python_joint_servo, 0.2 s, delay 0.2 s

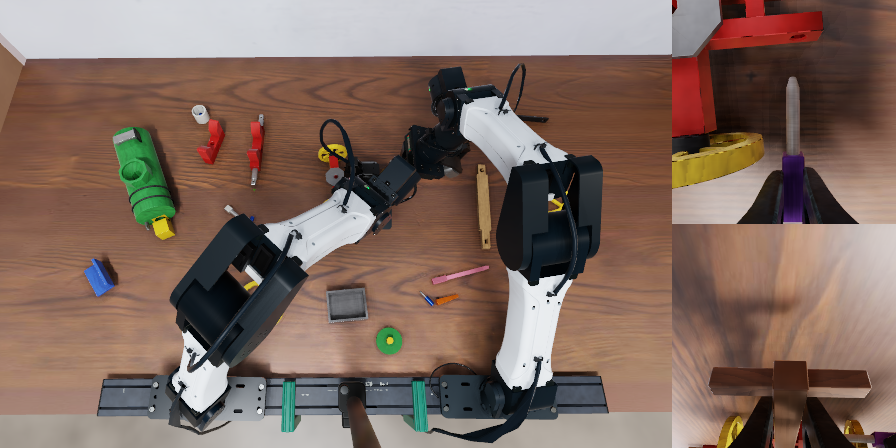R joints 10 133 103 -56 -24 98, 443 -113 48, 1 41 -91, -100 -3 -2, 11. L joints -42 120 79 -33 -15 -42, 351 -21 41, 38 1 -92, 1 -100 0, 9. Camera 56 27 794, 34 0 -94, 0 -100 0
right.servo_j([0.172, 2.321, 1.795, -0.971, -0.419, 1.715])
right.gripper.move(0.011)
left.servo_j([-0.739, 2.093, 1.378, -0.568, -0.253, -0.735])
left.gripper.move(0.009)

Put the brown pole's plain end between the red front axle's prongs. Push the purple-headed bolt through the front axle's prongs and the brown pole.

right.servo_j([0.173, 2.326, 1.780, -0.971, -0.406, 1.717])
right.gripper.move(0.000)
left.gripper.move(0.000)
